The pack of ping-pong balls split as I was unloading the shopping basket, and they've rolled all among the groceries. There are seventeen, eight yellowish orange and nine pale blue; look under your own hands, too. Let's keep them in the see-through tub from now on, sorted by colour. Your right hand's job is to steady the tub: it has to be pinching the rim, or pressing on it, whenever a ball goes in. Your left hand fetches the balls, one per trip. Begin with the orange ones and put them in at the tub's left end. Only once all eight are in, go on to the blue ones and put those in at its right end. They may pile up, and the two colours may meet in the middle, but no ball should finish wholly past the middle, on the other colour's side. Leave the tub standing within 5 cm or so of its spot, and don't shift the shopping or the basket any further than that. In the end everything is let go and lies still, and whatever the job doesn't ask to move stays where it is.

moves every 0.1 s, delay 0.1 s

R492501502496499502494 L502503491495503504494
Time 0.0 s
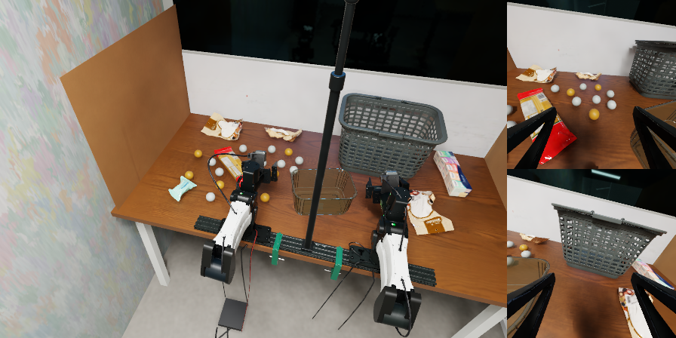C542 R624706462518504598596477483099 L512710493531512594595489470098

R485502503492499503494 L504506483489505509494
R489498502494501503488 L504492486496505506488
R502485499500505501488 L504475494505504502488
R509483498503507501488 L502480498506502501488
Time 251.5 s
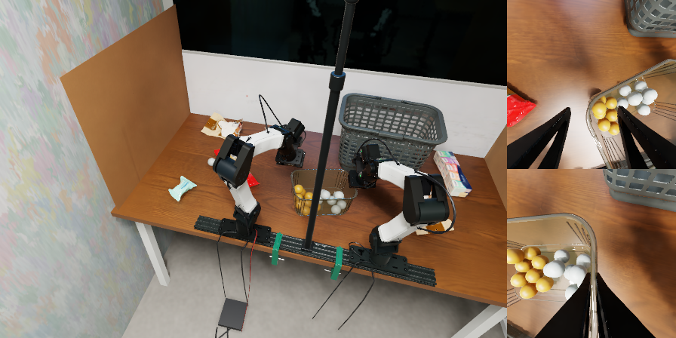C542 R601729476487585551599513504007 L542717494532587537591483462060

R502503500 L469511502498505504500
R503503500 L471510502498506503500
R503503500 L468511505498506503500
R502503500 L461513508497505504500
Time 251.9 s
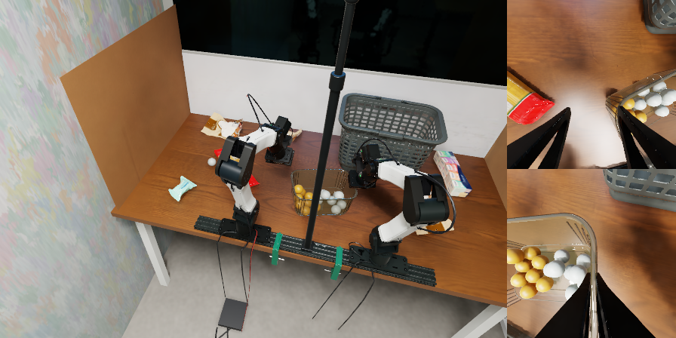C542 R601729476487585551599513504007 L532719498528589537592487463060

R502503500 L472513502497505503500
R502503500 L473514502496506503500
R503503500 L470513505496505503500
R503503500 L469513505496505503500
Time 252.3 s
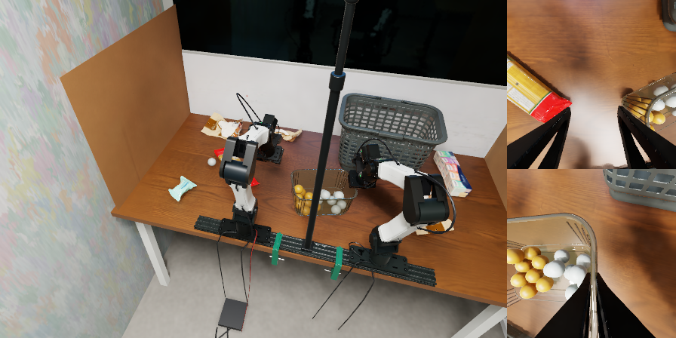C542 R601729476487585551599513504007 L519721503524590536593490464060

R502503500 L470509508498505503500
R502503500 L470505511499505503500
R502503500 L467504514499505503500
R502503500 L466504514499505503500
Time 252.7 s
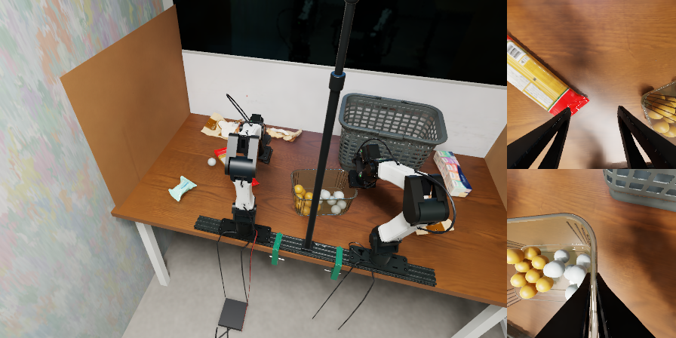C542 R601729476487585551599513504007 L508724507519592533593494465060

R502503500 L466503514500505502500
R503503500 L466502514500505502500
R503503500 L466502514500505502500
R503503500 L466502514499505503500
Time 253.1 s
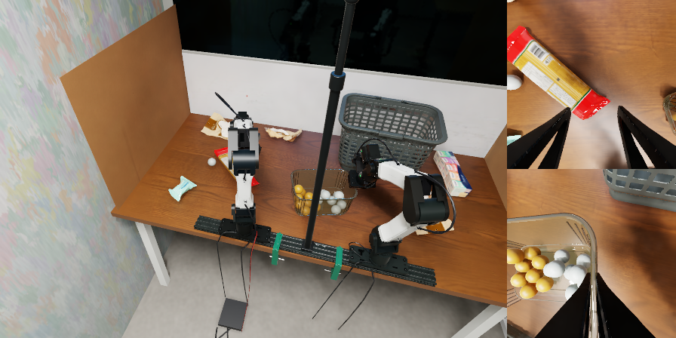C542 R601729476487585551599513504007 L495726513515594532594497465060

R502503500 L466502514499505503500
R502503500 L466502514499504503500
R502503500 L465502514500504502500
R503503500 L464503514500503502500
